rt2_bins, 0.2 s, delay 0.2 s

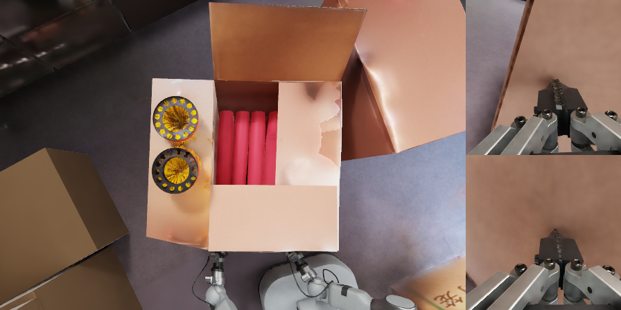R 355 85 394, 89 25 -38, 38 -87 31, 0. L 439 403 391, 88 -30 -37, -13 -91 40, 0. Camera 723 268 1794, 8 -2 -100, -24 -97 0

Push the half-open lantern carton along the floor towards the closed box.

0 135 130 132 130 126 127 255 133 130 132 128 126 129 255
